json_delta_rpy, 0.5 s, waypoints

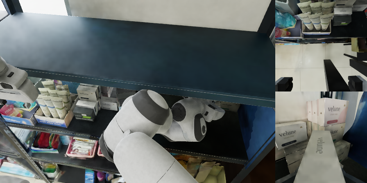R 640 -334 100, 71 -56 -42, -62 -79 0, 28. L 305 388 311, 2 -1 -100, 0 -100 1, 77. Camera -72 -110 837, 69 12 -71, 18 -98 0

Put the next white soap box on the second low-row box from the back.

{"right": {"position": {"x": 27.1, "y": -0.6, "z": 9.2}, "rotation": {"roll": -2.2, "pitch": -2.6, "yaw": 2.3}, "grip": 0.27}}
